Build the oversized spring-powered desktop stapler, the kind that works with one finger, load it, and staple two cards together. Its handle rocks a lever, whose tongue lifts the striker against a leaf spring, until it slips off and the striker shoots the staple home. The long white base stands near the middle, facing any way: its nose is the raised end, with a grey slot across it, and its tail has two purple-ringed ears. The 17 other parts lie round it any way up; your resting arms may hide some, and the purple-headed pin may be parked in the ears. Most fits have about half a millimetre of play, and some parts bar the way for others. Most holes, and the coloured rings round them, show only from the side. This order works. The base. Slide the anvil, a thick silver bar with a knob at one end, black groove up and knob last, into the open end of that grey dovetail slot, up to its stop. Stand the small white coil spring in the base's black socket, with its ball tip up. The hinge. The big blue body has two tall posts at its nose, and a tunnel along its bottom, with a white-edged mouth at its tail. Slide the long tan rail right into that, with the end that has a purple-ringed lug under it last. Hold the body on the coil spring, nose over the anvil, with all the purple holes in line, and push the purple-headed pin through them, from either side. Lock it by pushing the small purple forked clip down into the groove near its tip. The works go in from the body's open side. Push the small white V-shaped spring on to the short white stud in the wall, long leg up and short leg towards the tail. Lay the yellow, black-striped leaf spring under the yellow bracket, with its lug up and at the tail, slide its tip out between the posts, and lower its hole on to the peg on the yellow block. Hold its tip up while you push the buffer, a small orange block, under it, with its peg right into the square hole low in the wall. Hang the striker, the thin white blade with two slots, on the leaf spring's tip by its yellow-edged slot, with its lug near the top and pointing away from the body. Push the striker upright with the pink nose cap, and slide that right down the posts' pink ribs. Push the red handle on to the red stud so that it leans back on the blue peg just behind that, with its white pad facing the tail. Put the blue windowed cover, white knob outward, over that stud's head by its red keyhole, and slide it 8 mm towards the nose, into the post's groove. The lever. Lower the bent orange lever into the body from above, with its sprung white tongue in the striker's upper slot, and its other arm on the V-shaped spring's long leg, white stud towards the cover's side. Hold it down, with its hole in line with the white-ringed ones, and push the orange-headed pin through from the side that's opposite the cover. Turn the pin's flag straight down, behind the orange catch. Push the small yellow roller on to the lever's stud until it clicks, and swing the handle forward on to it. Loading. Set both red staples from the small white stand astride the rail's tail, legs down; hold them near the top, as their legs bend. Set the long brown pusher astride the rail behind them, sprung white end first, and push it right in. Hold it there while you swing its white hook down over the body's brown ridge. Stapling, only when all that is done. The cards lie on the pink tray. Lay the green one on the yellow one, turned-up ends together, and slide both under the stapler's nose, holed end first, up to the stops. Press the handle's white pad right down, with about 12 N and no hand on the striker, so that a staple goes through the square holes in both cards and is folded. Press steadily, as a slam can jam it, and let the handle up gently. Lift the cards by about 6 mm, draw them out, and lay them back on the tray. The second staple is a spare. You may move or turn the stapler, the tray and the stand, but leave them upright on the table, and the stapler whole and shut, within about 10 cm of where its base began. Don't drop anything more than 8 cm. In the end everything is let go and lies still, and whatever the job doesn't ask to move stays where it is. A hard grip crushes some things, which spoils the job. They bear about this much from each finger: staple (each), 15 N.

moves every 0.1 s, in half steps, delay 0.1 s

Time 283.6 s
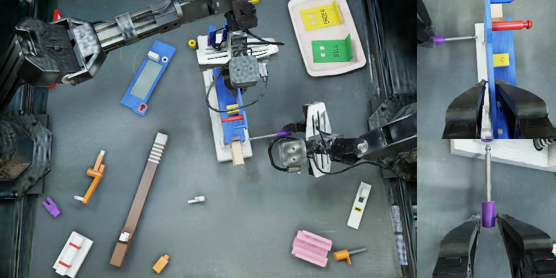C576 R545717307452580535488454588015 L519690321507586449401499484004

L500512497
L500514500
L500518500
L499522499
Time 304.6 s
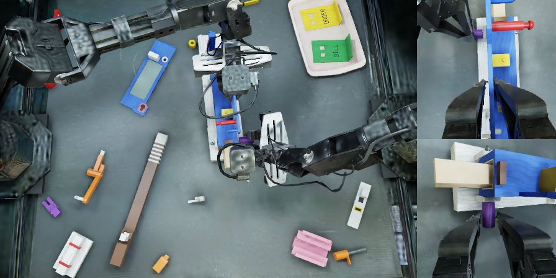C576 R523716303457581539493454588015 L517696321508587450401501487004

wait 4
L501500501500500500534
L501500499500500500534
L496500501500502500525
L494502502501502501506
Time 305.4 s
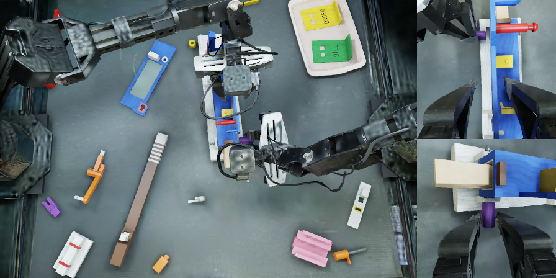C576 R523716303457581539493454588015 L518695320509586450401503486037

L491484516
L489466526
L491452535
L491446541
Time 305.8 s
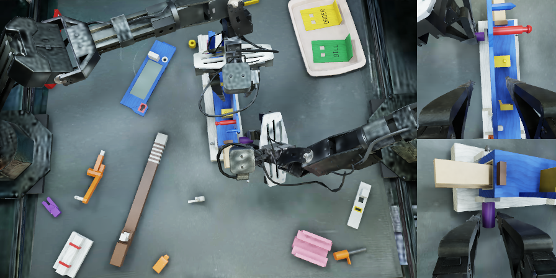C576 R523716303457581539493454588015 L518690321508586450401503489037

L485450540500494508500
L478458533501492516500
L458468508503488524500
L440478487507484532500
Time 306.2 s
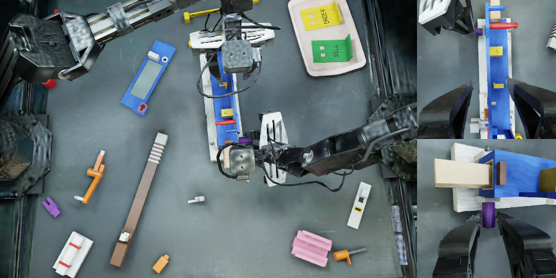C576 R523716303457581539493454588015 L515682326504587451401496484037

L445482480506488527500
L440482465507490523500
L432488456510490523500
L425490452513488523500
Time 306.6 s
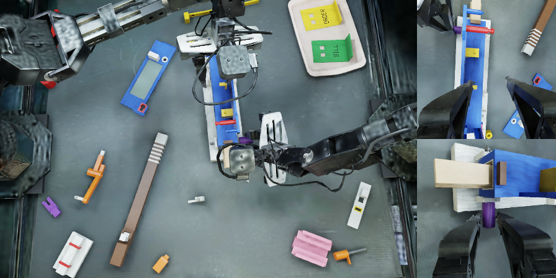C576 R523716303457581539493454588015 L504680322494589455405481475037

L448494466509492516500
L449498467508494515500
L438506464510492518500
L428508455513490521500
